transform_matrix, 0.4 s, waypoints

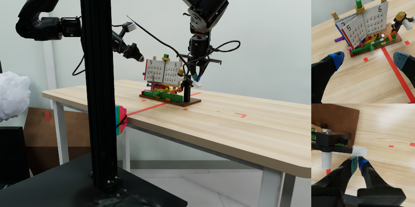R 337 -147 112, 24 16 -96, 14 -98 -13, 0. L 250 82 191, 81 -23 -54, -36 -92 -15, 94. Camera -400 -547 230, 75 61 -25, 63 -77 0
right matrix: 0.961 0.142 0.237 0.337 0.106 -0.982 0.156 -0.147 0.255 -0.125 -0.959 0.112; gripper: 0.000
left matrix: 0.460 -0.364 0.810 0.250 -0.314 -0.920 -0.234 0.082 0.830 -0.147 -0.537 0.191; gripper: 0.094

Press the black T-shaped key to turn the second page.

right matrix: 0.958 0.132 0.253 0.342 0.096 -0.984 0.149 -0.147 0.269 -0.119 -0.956 0.145
left matrix: 0.460 -0.364 0.810 0.250 -0.315 -0.920 -0.235 0.081 0.830 -0.147 -0.538 0.191
